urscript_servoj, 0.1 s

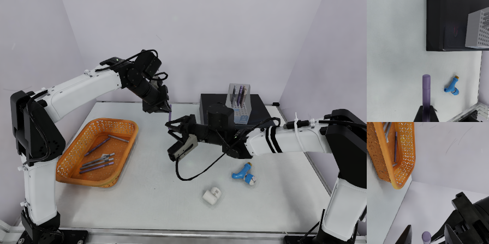R joints 53 105 65 30 -15 -99, 294 60 233, 37 91 -18, -3 21 98, 34. L joints -36 114 116 -58 14 -46, 384 73 243, 30 -51 -80, 2 -84 54, 7. Camera -169 10 668, 75 1 -66, 2 -100 1
servoj([0.9307, 1.8240, 1.1271, 0.5161, -0.2550, -1.7235]) # right
rq_move(162) # right
servoj([-0.6240, 1.9896, 2.0232, -1.0070, 0.2520, -0.8077]) # left
rq_move(235) # left

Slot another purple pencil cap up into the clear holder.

rq_move(165) # right
servoj([-0.6239, 1.9896, 2.0231, -1.0049, 0.2520, -0.8050]) # left
rq_move(255) # left
